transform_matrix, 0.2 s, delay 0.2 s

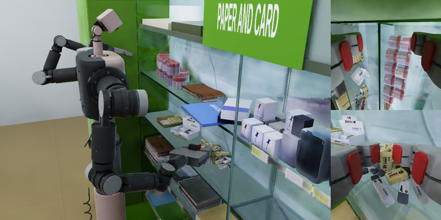R 465 -153 47, 74 63 -23, 65 -76 1, 24. L 260 506 372, 92 4 -38, 38 0 92, 106. Camera -225 -1331 744, 35 87 -34, 93 -38 0
right matrix: 0.164 0.648 0.743 0.465 0.158 -0.761 0.629 -0.153 0.974 0.015 -0.227 0.047; gripper: 0.024
left matrix: -0.033 0.383 0.923 0.260 0.999 0.002 0.035 0.506 0.012 0.924 -0.383 0.372; gripper: 0.106

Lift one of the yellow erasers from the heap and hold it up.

right matrix: 0.165 0.648 0.743 0.465 0.157 -0.761 0.629 -0.153 0.974 0.013 -0.227 0.058; gripper: 0.025
left matrix: -0.033 0.383 0.923 0.261 0.999 0.001 0.035 0.506 0.012 0.924 -0.383 0.372
